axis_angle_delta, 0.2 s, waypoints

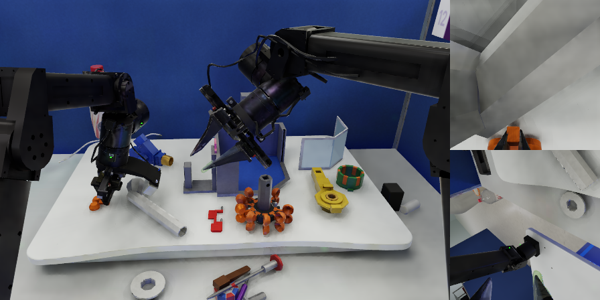R 296 31 175, -19 78 -59, -18 -62 -76, 29. L 412 238 17, 1 26 -97, -100 2 0, 8. Camera -209 29 465, 88 -6 -48, -7 -100 0

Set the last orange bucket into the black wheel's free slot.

right position: 0.0 0.0 0.0; rotation: 0.92 -0.34 -0.19 0.1; gripper: 3.0
left position: 0.0 0.0 0.0; rotation: -0.18 0.98 0.08 0.1; gripper: 0.0
